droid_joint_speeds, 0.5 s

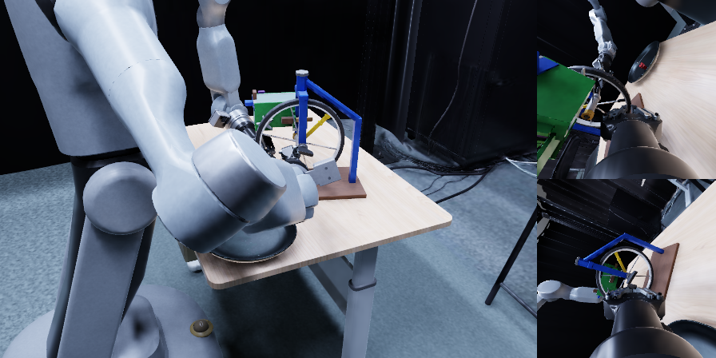R joints -33 30 -42 102 112 -5 -22, 402 -16 135, 44 87 -22, 20 -34 -92, 0. L joints 157 65 -40 -77 7 -34 -67, 393 65 46, 15 -95 -28, -52 16 -84, 14. Camera -24 -905 628, 33 81 -49, 93 -38 -1

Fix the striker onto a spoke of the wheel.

[0.06, 0.00, -0.03, -0.33, -0.36, -0.14, -0.58, 0.60, 0.00, 0.00, 0.00, 0.00, 0.00, 0.00, 0.00, 1.00]
